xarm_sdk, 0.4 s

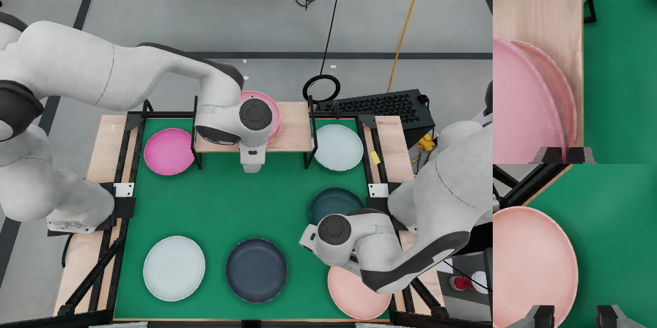R -184 -244 101, -13 -24 -96, 50 82 -27, 30. L 149 2 230, 29 2 -96, -96 0 -29, 5. Camera -269 16 1007, 40 0 -92, 0 -100 0
right.set_servo_cartesian([-184.5, -243.8, 100.8, -164.2, 0.6, 148.6])
right.set_gripper_position(332)
left.set_servo_cartesian([148.6, 2.4, 230.5, -163.1, 1.3, -89.8])
left.set_gripper_position(53)

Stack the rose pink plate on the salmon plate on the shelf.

right.set_servo_cartesian([-188.2, -237.6, 96.5, -164.7, -0.4, 148.8])
right.set_gripper_position(330)
left.set_servo_cartesian([152.2, -3.1, 231.5, -161.6, -0.2, -91.1])
left.set_gripper_position(0)
